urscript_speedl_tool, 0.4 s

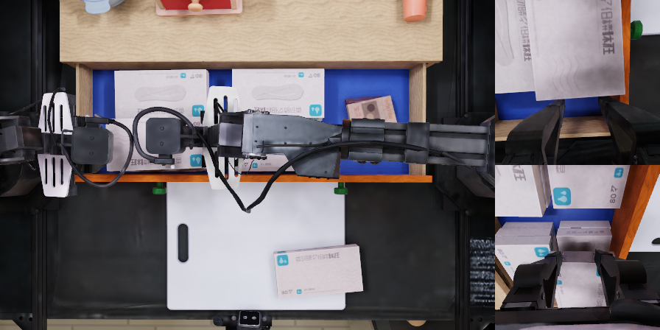R -71 636 40, -34 94 1, 0 1 -100, 34. L -259 631 29, 34 94 0, -1 1 -100, 35. Camera 755, -1 100 -1, 100 1 0

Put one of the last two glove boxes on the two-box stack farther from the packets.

speedl(in_tool([0.021, 0.019, 0.057, 0.04, -0.01, 0.06]), a=5) # right
rq_move(109) # right
speedl(in_tool([-0.032, 0.004, 0.077, -0.04, -0.01, 0.09]), a=5) # left
rq_move(109) # left
